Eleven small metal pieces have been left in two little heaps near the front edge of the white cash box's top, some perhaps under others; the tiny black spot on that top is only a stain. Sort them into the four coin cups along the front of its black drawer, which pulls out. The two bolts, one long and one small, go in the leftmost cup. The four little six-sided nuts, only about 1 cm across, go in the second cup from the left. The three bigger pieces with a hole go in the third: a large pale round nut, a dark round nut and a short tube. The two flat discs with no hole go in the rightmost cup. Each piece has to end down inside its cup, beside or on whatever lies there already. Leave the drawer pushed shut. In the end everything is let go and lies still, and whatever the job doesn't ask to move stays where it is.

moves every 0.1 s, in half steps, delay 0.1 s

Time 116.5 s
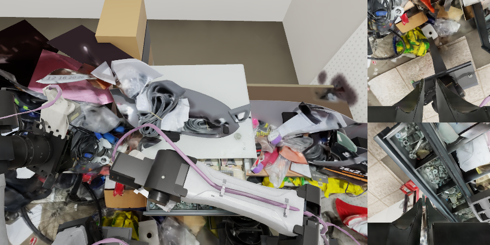C561 R491665278486598515553495585004 L434636296523587543591497458014

R487608513502490492500
R511608509501494486500
R518592507499496486500
R518578507499498486500
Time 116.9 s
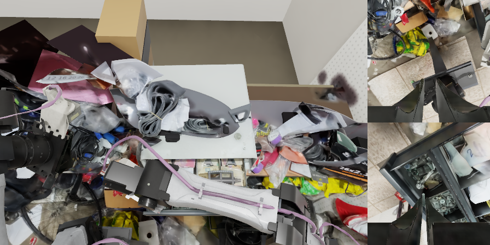C561 R485677280484597515548494587004 L434636296523587543591497458014

R516558507499498488500
R514546507499498490500
R514540507501498490514
R514538507499498490507
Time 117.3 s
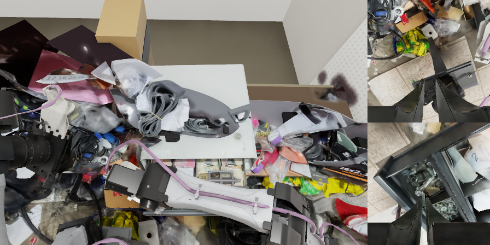C561 R486681280484598515548494587006 L434636296523587543591497458014

R514536507499498490500
R514536507501498490500
R512532505501498490500
R508520504500498494500
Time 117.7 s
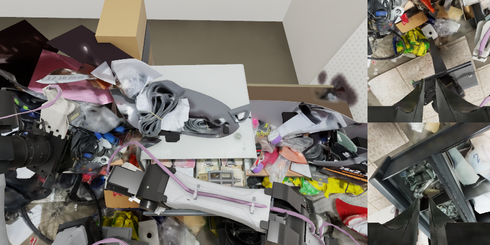C561 R487684280487598515547493588011 L434636296523587543591497458014

R504508504
R494482502502500502500
R488462503502500504500
R486412503500504504500
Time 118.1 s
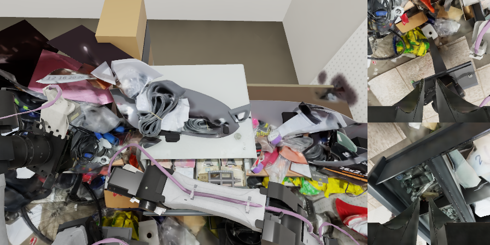C561 R488685280489598515546492588011 L434636296523587543591497458014

R478366503500508506500
R520360503498512506500
R568378502498516504500
R624416499496518498510
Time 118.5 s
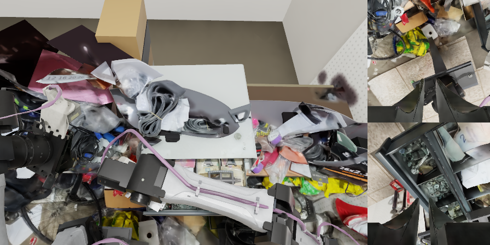C561 R490669279494599514547491588011 L434636296523587543591497458014

R650428502498518504509
R662440499498516508506
R662452495498514506500
R659460507496512504500
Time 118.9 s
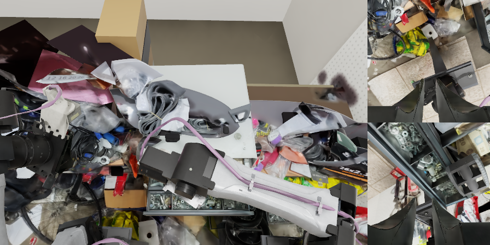C561 R516661280500599513554490583020 L434636296523587543591497458014

R653464520494512502500
R622466565494514500500
R592466601492514498500
R547470628492510496500
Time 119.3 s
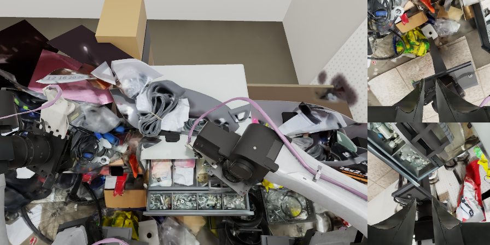C561 R541656287503599510564490576020 L434636296523587543591497458014

R512468640494508498500
R494484616496502500500
R493500593498502504500
R497508550
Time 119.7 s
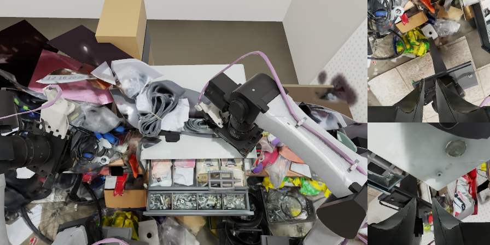C561 R545655309509599505569490572020 L434636296523587543591497458014

R497512524
R496502508500498506500
hold
R500496496
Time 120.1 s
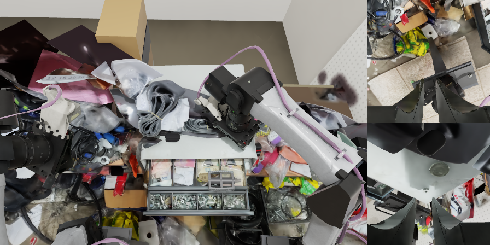C561 R545658314508599506568490572020 L434636296523587543591497458014

R500496496
R500496496
R500496496
R500496496
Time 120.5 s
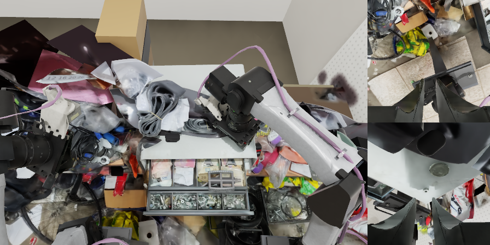C561 R545658314508600505569491572020 L434636296523587543591497458014

R500496498
R500496498
R500496498
hold
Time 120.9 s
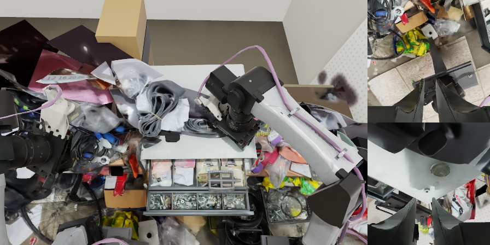C561 R545658314507600504569492572020 L434636296523587543591497458014

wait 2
R504504500
R508512502500502498500
R510518499
R504518504
R502518504
R502516506
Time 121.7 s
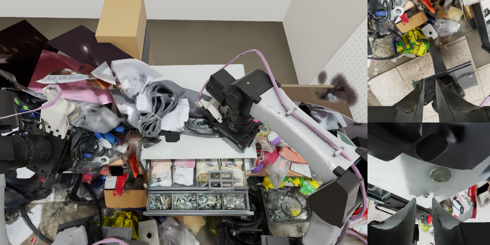C561 R546661313508600502569493572020 L434636296523587543591497458014

R500508506504500502500
R500504506506500504500
R500504506504500502494
R500504506504500502494
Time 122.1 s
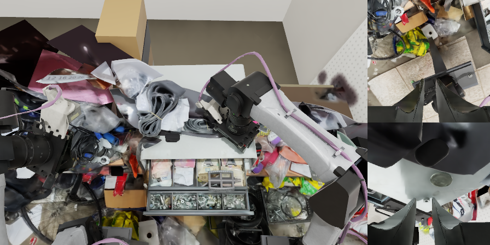C561 R546662313507600503569493572019 L434636296523587543591497458014

R500504506502500500490
R502504506502500500492
R502504506504500500494
R502504506502498500495
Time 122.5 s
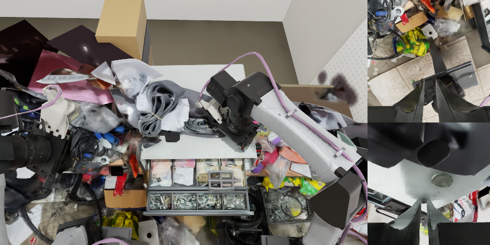C561 R545662313506600503570493572007 L434636296523587543591497458014

R502502506502500498495
R502502504502500498495
R499496510504500500504
R493488514506500502500
R493476512
R493466512
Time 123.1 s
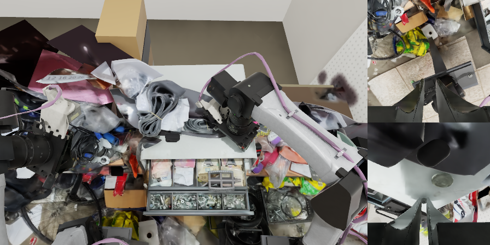C561 R545662314506600504569493572006 L434636296523587543591497458014

R494462504502500500500
R500466494
R498480496
R494488500
